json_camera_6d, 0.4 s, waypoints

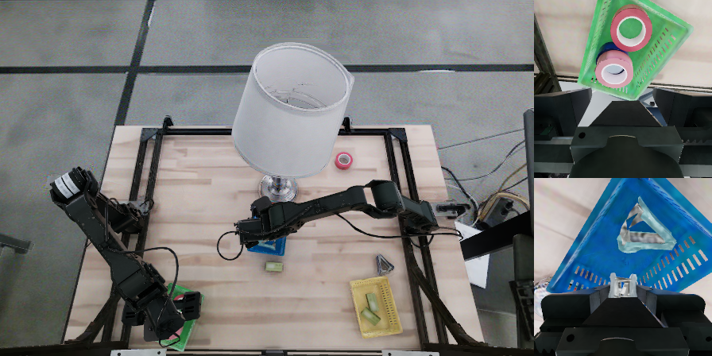R 2 143 1027, -15 7 99, -88 44 -16, 24. L -259 375 863, 3 70 72, 100 -9 4, 78. Camera 1052, -1 -42 -91
{"right": {"position": [0.002, 0.143, 1.027], "rotation": [0.446, 0.895, 0.004, -0.882, 0.441, -0.165], "gripper": 0.024}, "left": {"position": [-0.259, 0.375, 0.863], "rotation": [-0.089, -0.712, 0.697, 0.995, -0.088, 0.037], "gripper": 0.078}}

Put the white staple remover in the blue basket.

{"right": {"position": [0.000, 0.149, 1.046], "rotation": [0.450, 0.893, 0.004, -0.881, 0.444, -0.164], "gripper": 0.000}, "left": {"position": [-0.259, 0.375, 0.863], "rotation": [-0.090, -0.713, 0.696, 0.995, -0.089, 0.038], "gripper": 0.079}}
